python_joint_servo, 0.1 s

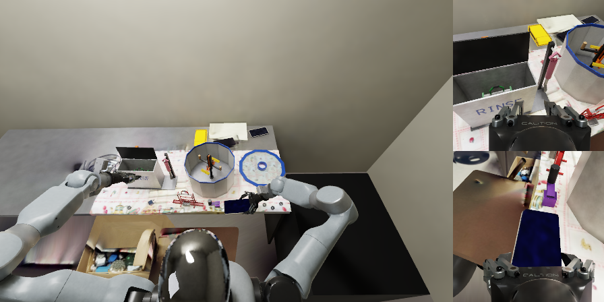R joints -141 -43 70 81 54 19 -40, 478 -158 5, 2 65 -76, 99 12 13, 88. L joints 77 37 -26 -95 -112 22 23, 559 382 263, 57 -32 -75, -41 -91 8, 38. Camera -51 -62 1164, 64 -2 -77, -5 -100 -2
right.servo_j([-2.455, -0.759, 1.218, 1.413, 0.934, 0.324, -0.695])
right.gripper.move(0.088)
left.servo_j([1.342, 0.649, -0.456, -1.664, -1.954, 0.381, 0.398])
left.gripper.move(0.038)

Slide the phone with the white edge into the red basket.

right.servo_j([-2.452, -0.756, 1.216, 1.420, 0.931, 0.322, -0.693])
right.gripper.move(0.048)
